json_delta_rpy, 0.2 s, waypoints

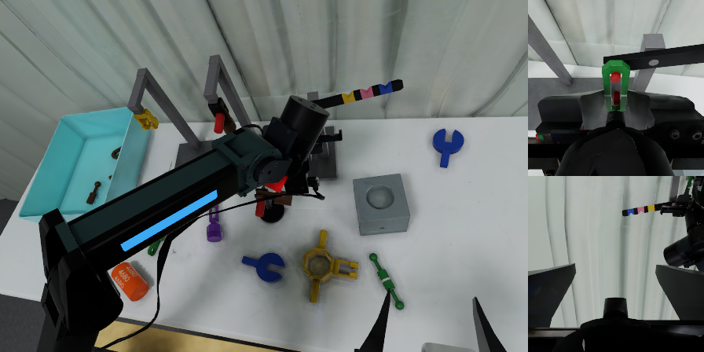R 249 -247 264, 100 3 -6, -3 100 0, 85. L 556 -25 166, 75 14 -65, 16 -99 -3, 28. Camera 165 -189 705, 45 32 -84, 20 -95 -26

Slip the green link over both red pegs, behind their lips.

{"right": {"position": {"x": 0.0, "y": 0.0, "z": 0.1}}, "left": {"position": {"x": -0.9, "y": -0.1, "z": -2.1}, "rotation": {"roll": -0.3, "pitch": 0.6, "yaw": -0.3}, "grip": 0.00}}
